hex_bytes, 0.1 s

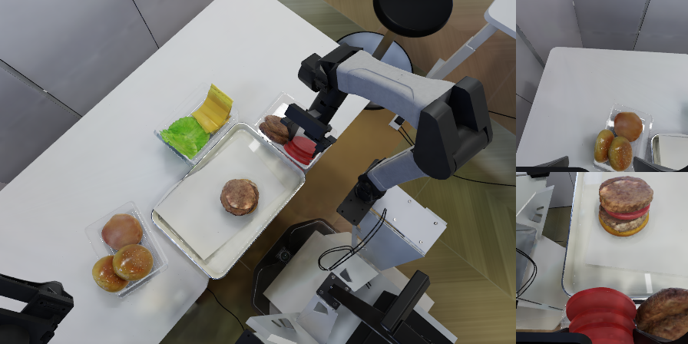R 122 709 242, -41 71 -57, -75 9 66, 73. L -338 468 -103, -57 69 45, 61 0 79, 74. Camera 765, 0 97 23, 100 0 0

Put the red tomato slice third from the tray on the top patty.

8028067FE80080080000F800800800800800800003
